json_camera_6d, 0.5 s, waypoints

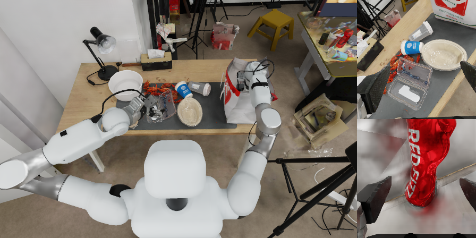R 447 -136 1429, 18 39 90, 31 -90 32, 84. L -93 -80 1048, 44 -29 85, 68 73 -10, 84. Camera 1192, -2 -56 -83
{"right": {"position": [0.447, -0.136, 1.429], "rotation": [-0.933, -0.219, 0.285, 0.308, -0.895, 0.322], "gripper": 0.084}, "left": {"position": [-0.093, -0.080, 1.048], "rotation": [0.593, -0.620, -0.514, 0.677, 0.730, -0.100], "gripper": 0.084}}

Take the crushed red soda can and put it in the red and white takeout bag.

{"right": {"position": [0.432, -0.238, 1.280], "rotation": [-0.950, -0.142, 0.279, 0.175, -0.980, 0.097], "gripper": 0.084}, "left": {"position": [-0.093, -0.080, 1.048], "rotation": [0.593, -0.621, -0.513, 0.677, 0.729, -0.100], "gripper": 0.084}}
